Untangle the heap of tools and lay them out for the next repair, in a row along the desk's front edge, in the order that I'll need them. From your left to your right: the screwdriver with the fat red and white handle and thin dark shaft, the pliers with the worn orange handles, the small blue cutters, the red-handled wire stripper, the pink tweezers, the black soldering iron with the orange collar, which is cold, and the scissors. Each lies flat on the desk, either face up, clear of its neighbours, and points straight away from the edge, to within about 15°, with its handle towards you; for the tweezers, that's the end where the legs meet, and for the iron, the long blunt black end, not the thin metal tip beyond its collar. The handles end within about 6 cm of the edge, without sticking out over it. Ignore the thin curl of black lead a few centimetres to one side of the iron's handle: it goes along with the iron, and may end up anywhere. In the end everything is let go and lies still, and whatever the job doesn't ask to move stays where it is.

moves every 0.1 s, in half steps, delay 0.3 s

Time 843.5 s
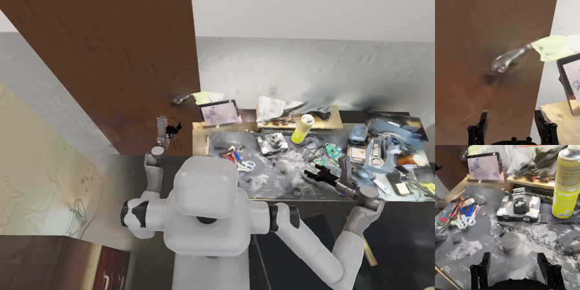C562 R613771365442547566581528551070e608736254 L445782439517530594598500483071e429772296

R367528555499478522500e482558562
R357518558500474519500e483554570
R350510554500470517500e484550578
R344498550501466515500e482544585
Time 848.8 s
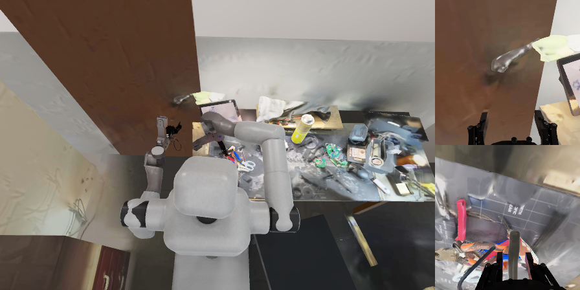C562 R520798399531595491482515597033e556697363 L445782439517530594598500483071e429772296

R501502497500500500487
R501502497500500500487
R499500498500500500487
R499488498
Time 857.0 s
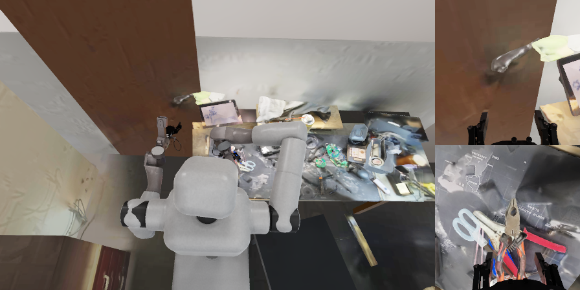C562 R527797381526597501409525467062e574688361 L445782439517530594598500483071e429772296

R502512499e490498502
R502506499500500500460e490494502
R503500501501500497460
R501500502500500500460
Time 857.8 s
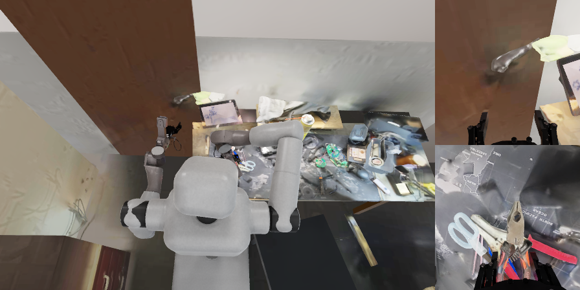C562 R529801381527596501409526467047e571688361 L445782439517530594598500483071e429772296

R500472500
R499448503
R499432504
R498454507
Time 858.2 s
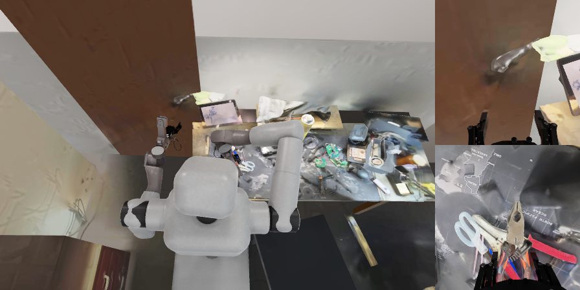C562 R529799381527596500409526467047e571686361 L445782439517530594598500483071e429772296

R500484506e496480495
Re495488498
hold
hold
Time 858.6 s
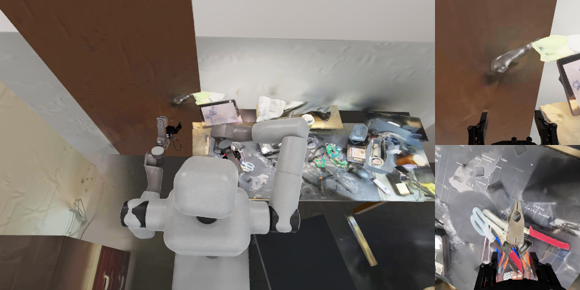C562 R529790382527596501409525467047e573681359 L445782439517530594598500483071e429772296

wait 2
R505500496502518506490
R512500493504538511490
R526500490504556516490
R531502487502566516490
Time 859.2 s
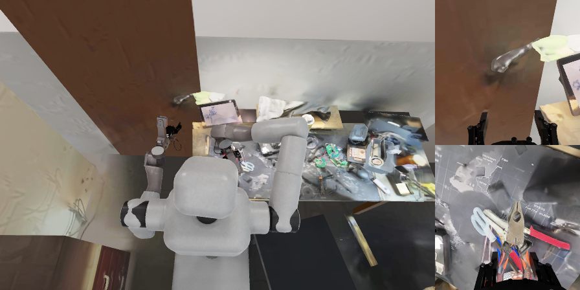C562 R529790381525597500407524472047e575680358 L445782439517530594598500483071e429772296

R534502488500570517490
R532502488499572520490
R532502488497572516490
R533502486496570512490
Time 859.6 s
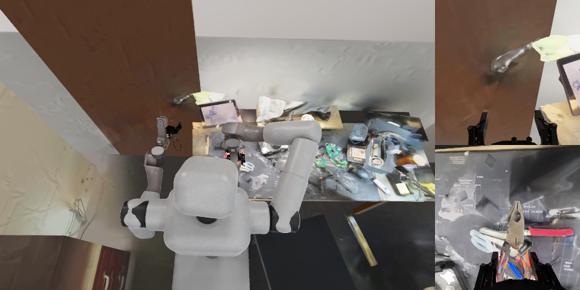C562 R533791379514599494402515510047e584680355 L445782439517530594598500483071e429772296

R531502487495570510490e572530459
R531502487495572508490e572536453
R528502483495572510490
R528502483497570510490
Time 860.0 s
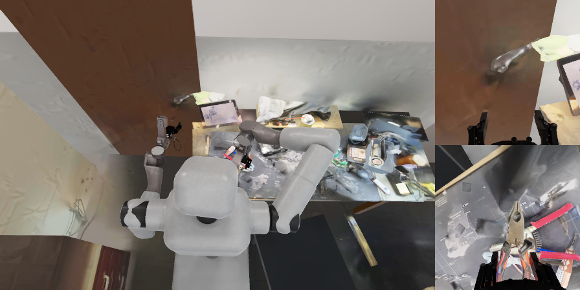C562 R539791376499599489419506558047e598682348 L445782439517530594598500483071e429772296

R529502485499570509490
R529502485498570507490
R530502483498570507490e554540432
R529502485498572507490e551544428
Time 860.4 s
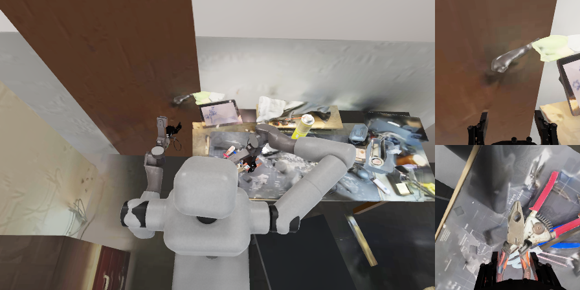C562 R546791374486599491465503594047e613689336 L445782439517530594598500483071e429772296

R527504482498572507490
R530504483498570507490
R529504481498570505490
R530504483497572503490
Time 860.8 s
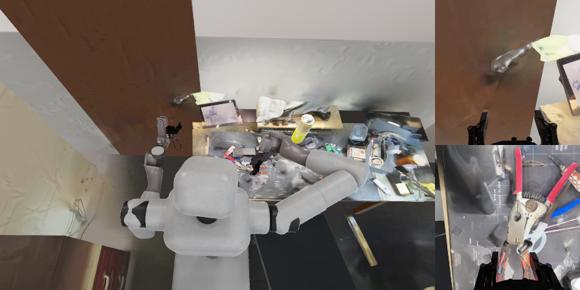C562 R552792371479598500518503598047e622696323 L445782439517530594598500483071e429772296

R529506481499570503490
R531508480499570503490
R531512480496570501490
R531514485496570501490
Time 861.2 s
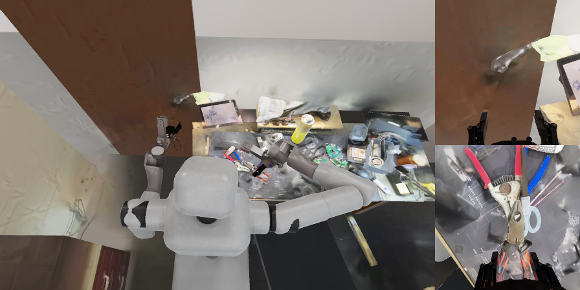C562 R558792369479597512565505576047e627701311 L445782439517530594598500483071e429772296

R527520486492568495490
R524526483486570490490
R514542486487546488490
R514556491487522488490
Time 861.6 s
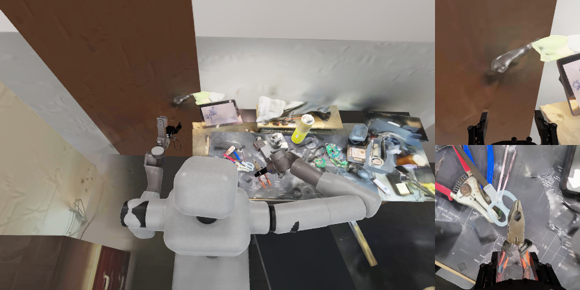C562 R565795366488598518595506531047e628704306 L445782439517530594598500483071e429772296

R505550492491508493490
R503540497
R499522498499500498514
R501508497499500498513
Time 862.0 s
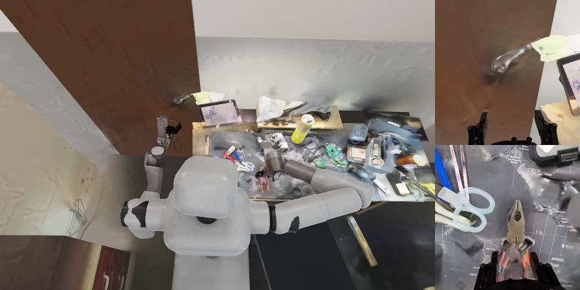C562 R567804364499599512600500508047e627705313 L445782439517530594598500483071e429772296

R499502498500500500510
hold
hold
hold
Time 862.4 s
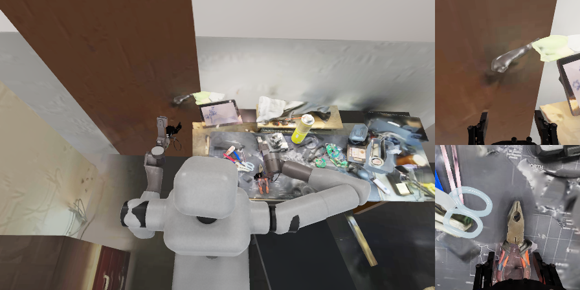C562 R567806364499599511600500508058e626706315 L445782439517530594598500483071e429772296

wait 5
R499468503501498502500
R497436503504496505500
R484426525510472522491
R471434536514446538491
R471456549512442538486
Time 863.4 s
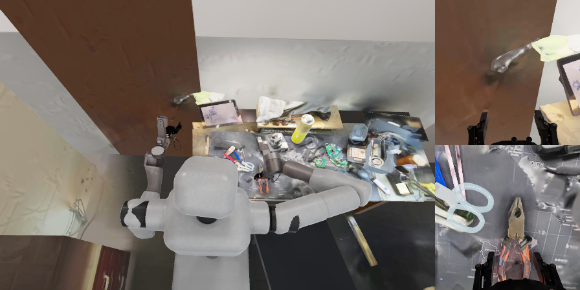C562 R567801364497599512600502510058e627705311 L445782439517530594598500483071e429772296

R462472554505438537490
R453480559493432532485
R446482562485424529490e458490630
R442482568475418526494e429480668
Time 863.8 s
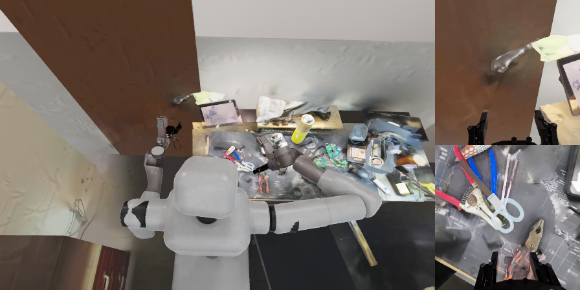C562 R558792371467594512585524546042e628703308 L445782439517530594598500483071e429772296

R440482570470412524500e394476694
R449482565468418516500e372476687
R459482557469426507500e356480671
R476488540479454501500e395486610
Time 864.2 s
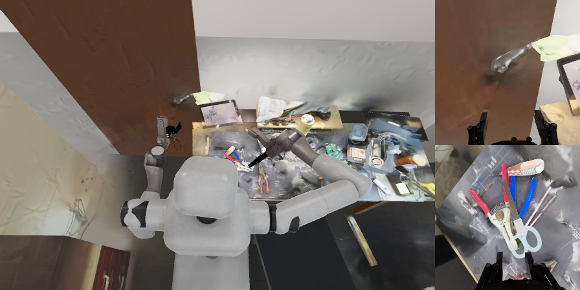C562 R548789381451586488556542572032e619702326 L445782439517530594598500483071e429772296

R490496525494482496500e449494546
R502502510
hold
hold
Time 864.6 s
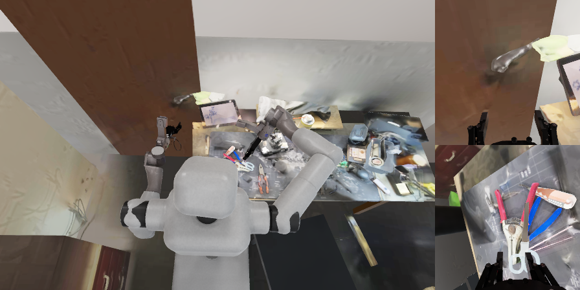C562 R543787387456581461529554579032e604699347 L445782439517530594598500483071e429772296

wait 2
R498528501500502500500
R497558499499504498500
R492564490
R486554486
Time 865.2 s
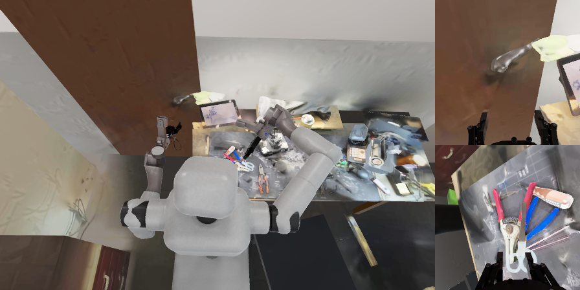C562 R543789388456581462530553579032e603701348 L445782439517530594598500483071e429772296

R484538486
R487528488
R491516493e492496507
R492508495e492492507
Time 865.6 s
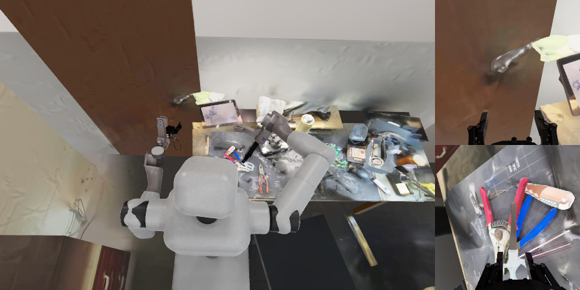C562 R542800386457582462532554578032e601705349 L445782439517530594598500483071e429772296

R499502498500500500468
R497500499500500500468
R500500500500500500481
R500500500500500500486
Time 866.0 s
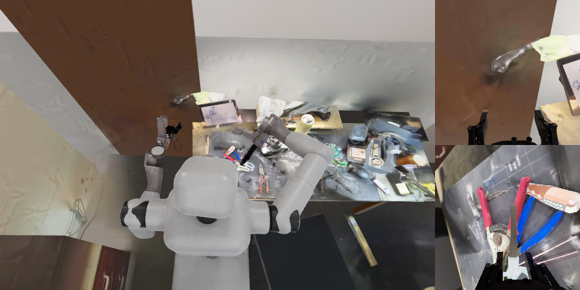C562 R540802385456581462531554578019e600705350 L445782439517530594598500483071e429772296

R500500500500500500486
R500500500500500500486
R500490500
R500480500
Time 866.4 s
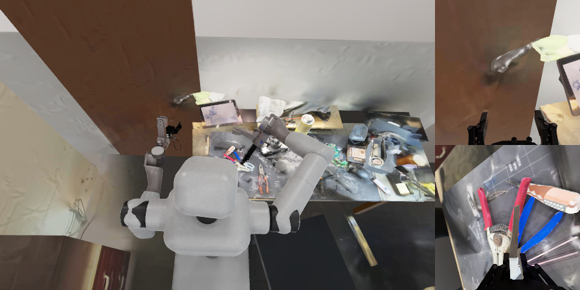C562 R540802385456581462531554578015e600705350 L445782439517530594598500483071e429772296

R500470500
R501464502
R501450502
R501440502
R499460503e505468496
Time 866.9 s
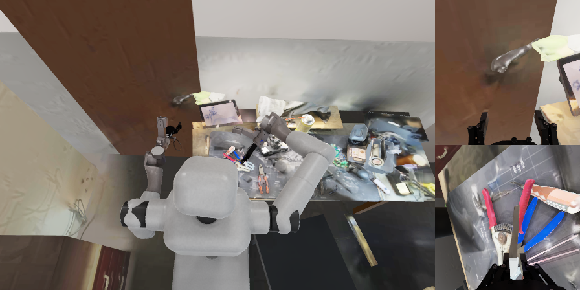C562 R540797385456581461531554578015e601702349 L445782439517530594598500483071e429772296

R499484503e498482501
hold
hold
hold
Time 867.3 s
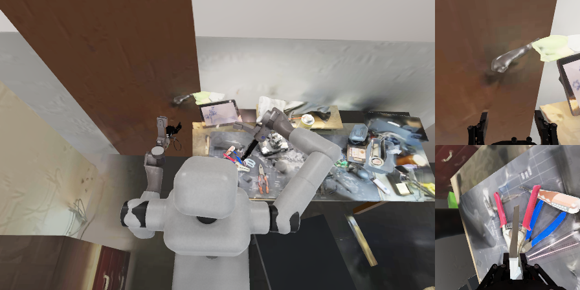C562 R540790385456581461532554578015e603698347 L445782439517530594598500483071e429772296

hold
R532500495508508504490
R564502488515518505490
R605502479518530504490
R624500472522536501490
R636500470523538498490
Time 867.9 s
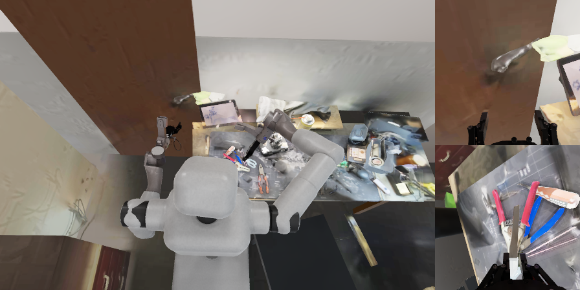C562 R546790384453583469535550579015e609697340 L445782439517530594598500483071e429772296

R632500471523538498490
R632500471518540491490
R634500471512540485490
R630498472508540482490
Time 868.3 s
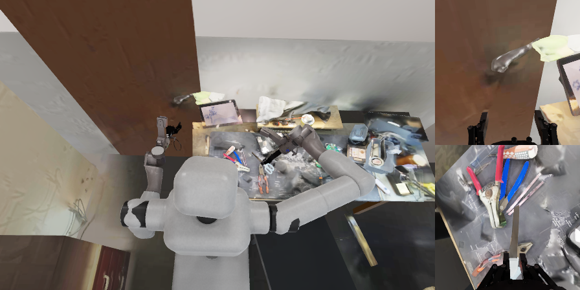C562 R573791379450586495555536575015e625699314 L445782439517530594598500483071e429772296

R633500473506542481490
R631500474507540483490
R633500473506540481490
R637500472501540480490
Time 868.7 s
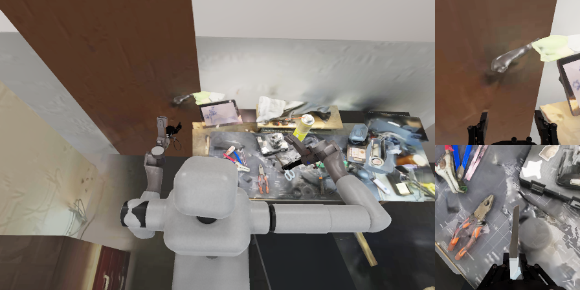C562 R597792374461591512576525560015e630703292 L445782439517530594598500483071e429772296

R637500472501540480490
R638502471499540479490
R635502468497540480490
R631516469487540481490
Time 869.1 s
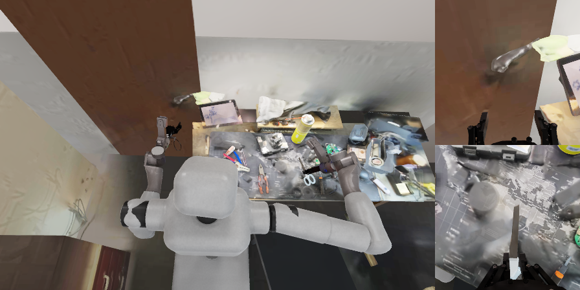C562 R628792368482596523594509534015e628707277 L445782439517530594598500483071e429772296

R629530468476540485490
R586552479473524495490
R549566489473510501490
R522558490481502500490
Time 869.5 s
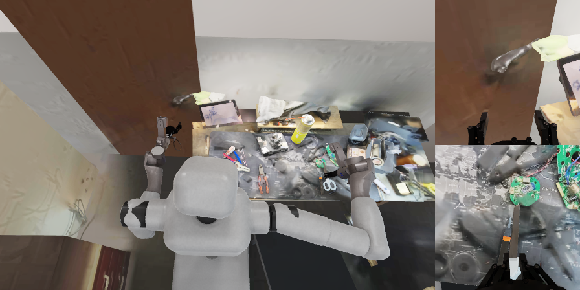C562 R651795362499598519600500509015e628708277 L445782439517530594598500483071e429772296

R514540493490500497490
R504522492497500499514
R504508494497500499513
R501502496500500500510
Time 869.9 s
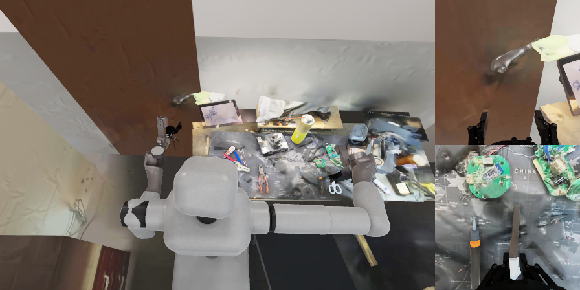C562 R660806361500600505600500501015e630703292 L445782439517530594598500483071e429772296

hold
hold
hold
hold
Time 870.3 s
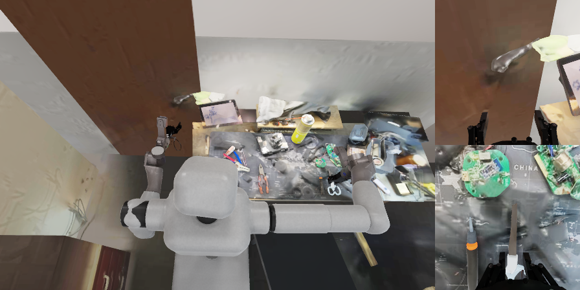C562 R660808360500600504600500501026e630703293 L445782439517530594598500483071e429772296

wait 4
R496468501502500499500
R494434502506500498500
R444426516518484496500
R400432523523468492500
R367458525522462496506
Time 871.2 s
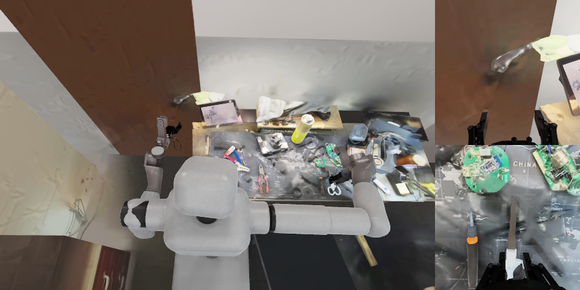C562 R660801359502600505600498502026e629704287 L445782439517530594598500483071e429772296

R363484522518462498506
R359498517506462498506e498492490
R359498515499460498500e507482521
R359500515497460497500
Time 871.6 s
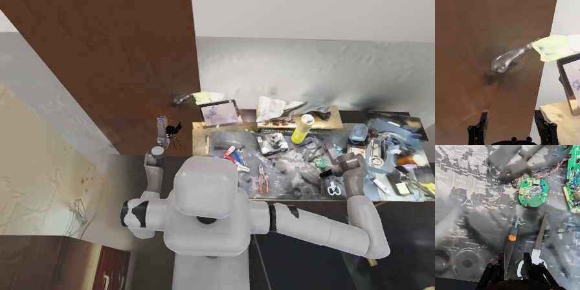C562 R638792364504598521596491525031e628708275 L445782439517530594598500483071e429772296

R360500512495462498500
R359500515495460498505
R362498518497458497505
R363498516497458497505
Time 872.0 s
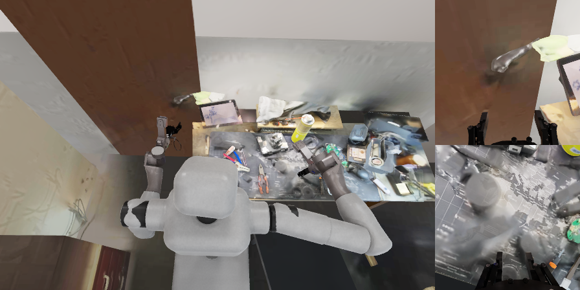C562 R610792368500598520586489550033e629706281 L445782439517530594598500483071e429772296

R362498514498460494500
R362500514492460490500
R361502510484458486500
R364500517487458481500
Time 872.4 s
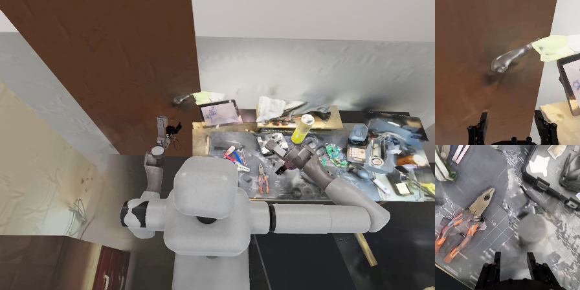C562 R582791372497598520569488572039e628700301 L445782439517530594598500483071e429772296

R364500517489458481500
R383502513489464483500e385456642
R409500512491472482500
R455498510495484487500
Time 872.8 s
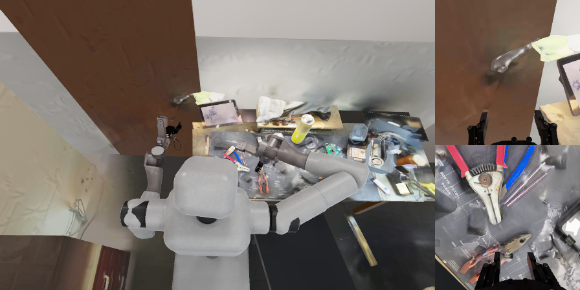C562 R554790375504599510544489589040e616693331 L445782439517530594598500483071e429772296

R487500505498494494500e473484518
hold
hold
hold
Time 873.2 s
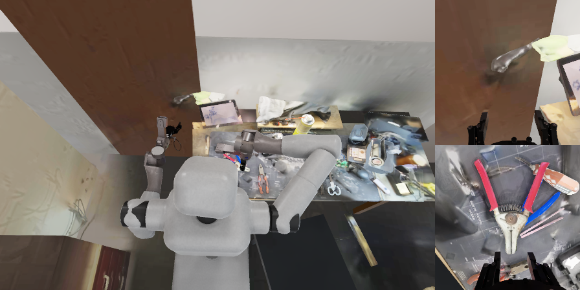C562 R542790377510599507532490594040e602688347 L445782439517530594598500483071e429772296

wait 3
R500532500501500502500
R500566500
R506570494
R506558494e476500517
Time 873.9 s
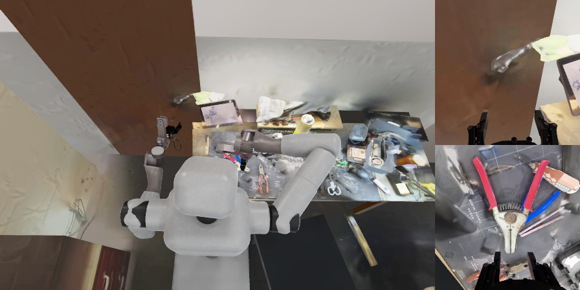C562 R542792378510599508532489594040e600688348 L445782439517530594598500483071e429772296

R504538499e476486515
R510524503
R504512505502500499460
R503506501500500500460
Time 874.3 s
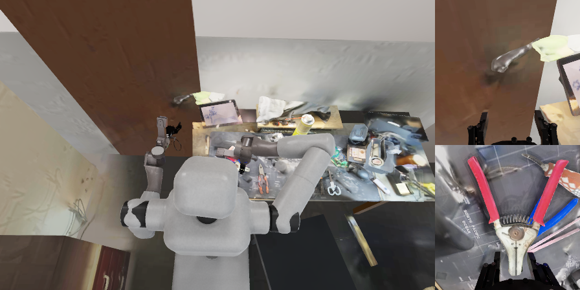C562 R543804377510599507532490594040e598691351 L445782439517530594598500483071e429772296

R500502500500500500474
R500502500500500500476
R500502500500500500476
R500502500500500500476
